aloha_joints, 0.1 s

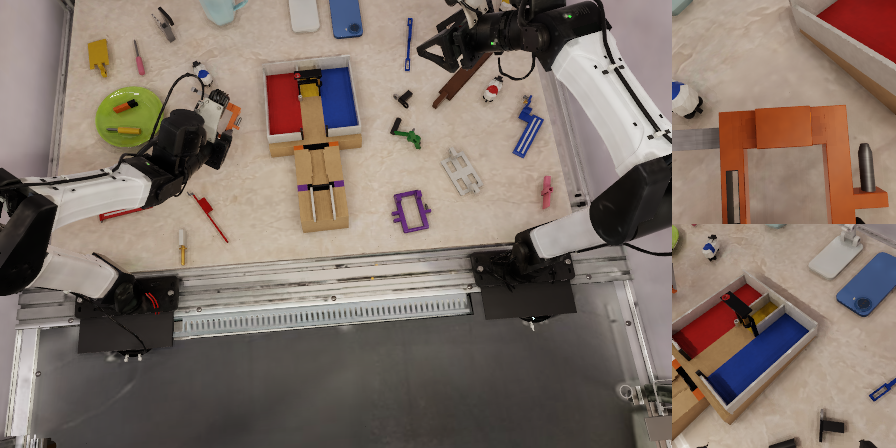R joints 14 85 80 -42 -32 -17, 364 -218 257, 44 65 -62, 74 -65 -16, 66. L joints -37 87 32 15 -16 6, 330 206 65, 75 -24 -61, -47 -85 -24, 54. Camera -143 -11 912, 28 -2 -96, -8 -100 0
[-0.649, 1.513, 0.566, 0.260, -0.275, 0.096, 0.57, 0.246, 1.477, 1.392, -0.727, -0.558, -0.301, 0.69]

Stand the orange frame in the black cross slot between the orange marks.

[-0.682, 1.523, 0.609, 0.382, -0.281, 0.108, 0.45, 0.274, 1.519, 1.465, -0.787, -0.609, -0.285, 0.69]
